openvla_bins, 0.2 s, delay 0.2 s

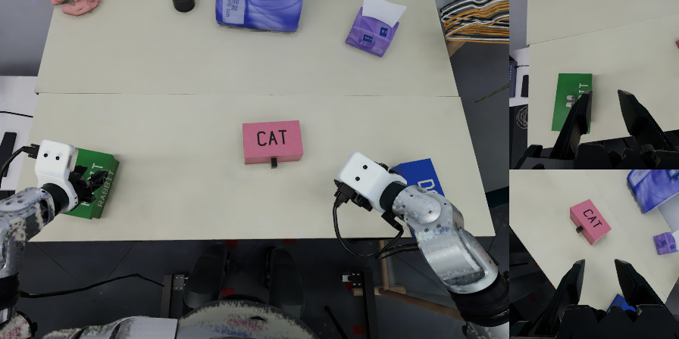R 171 6 517, -35 -32 88, 56 -82 -7, 43. L -320 4 551, 9 -39 92, 98 19 -2, 37. Camera 691, 3 -27 -96

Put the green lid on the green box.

128 128 128 128 128 128 133 128 128 128 128 128 128 118
